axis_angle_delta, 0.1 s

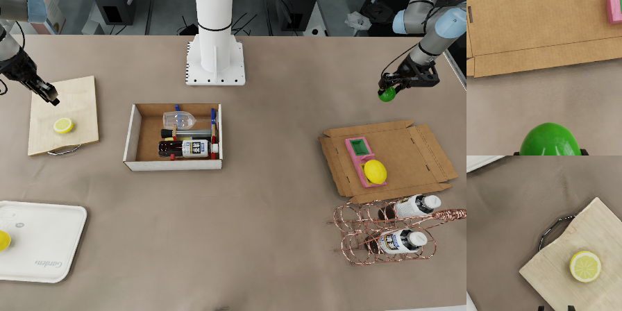R 360 -508 204, 0 0 -100, -51 -86 0, 26. L 260 692 96, 0 0 -100, -2 -100 0, 59. Camera 855 -9 799, -43 7 -90, 6 100 5

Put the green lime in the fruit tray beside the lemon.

right position: 0.0 0.0 0.0; gripper: 2.6
left position: 9.4 -6.4 0.6; rotation: 0.00 0.00 1.00 3.0; gripper: 1.9
